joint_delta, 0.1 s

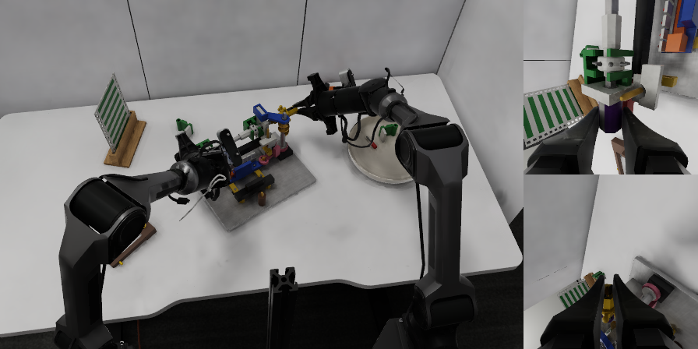R joints 7 127 -91 69 39 7, 533 -137 111, 48 64 -61, -57 -30 -76, 9. L joints -43 110 -68 57 50 -17, 391 133 113, 62 28 -73, -65 -34 -68, 24. Camera -291 43 1039, 57 -6 -82, -10 -99 0

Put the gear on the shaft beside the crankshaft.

R501500501501499499501 L475511529596521397476
